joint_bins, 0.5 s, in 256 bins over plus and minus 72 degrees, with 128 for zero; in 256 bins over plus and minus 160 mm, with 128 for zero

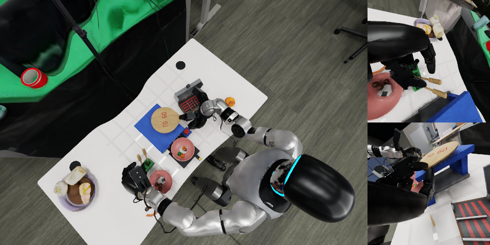R joints -45 -2 -31 47 90 63 -77, 396 -36 143, 68 73 6, 5 4 -100, 2, tips -8 83 124, 3 95 122, -44 51 62. L joints -56 54 -87 49 -78 4 11, 411 251 148, 36 -74 -56, -89 -46 3, 27, tips -15 -69 126, -14 -105 125, -52 -48 59. Camera 248 129 950, 15 -19 -97, -80 -61 0

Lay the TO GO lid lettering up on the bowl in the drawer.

131 113 154 130 104 145 192 0 128 128 128 128 128 128 128 128 128 127 148 126 113 132 128 124 98 128 130 128 127 126 128 128 128 128
